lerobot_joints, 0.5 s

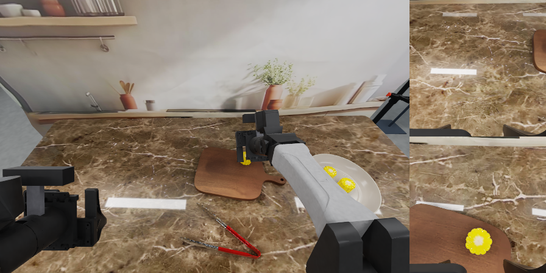R joints 5 129 113 -33 0 0, 563 -172 87, 65 6 -76, 9 -100 0, 74. L joints 8 67 66 -45 5 6, 297 252 204, 70 0 -71, 0 -100 0, 74. Camera 160 -7 625, 69 0 -73, 0 -100 0
{"right_j1.pos": 4.7, "right_j2.pos": 129.5, "right_j3.pos": 113.4, "right_j4.pos": -33.2, "right_j5.pos": -0.2, "right_j6.pos": 0.2, "right_grip.pos": 100, "left_j1.pos": 7.5, "left_j2.pos": 66.6, "left_j3.pos": 66.2, "left_j4.pos": -45.4, "left_j5.pos": 5.4, "left_j6.pos": 5.7, "left_grip.pos": 100}

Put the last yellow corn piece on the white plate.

{"right_j1.pos": 4.8, "right_j2.pos": 137.7, "right_j3.pos": 121.0, "right_j4.pos": -33.0, "right_j5.pos": 0.0, "right_j6.pos": 0.4, "right_grip.pos": 100, "left_j1.pos": 7.5, "left_j2.pos": 66.6, "left_j3.pos": 66.2, "left_j4.pos": -45.4, "left_j5.pos": 5.4, "left_j6.pos": 5.7, "left_grip.pos": 100}
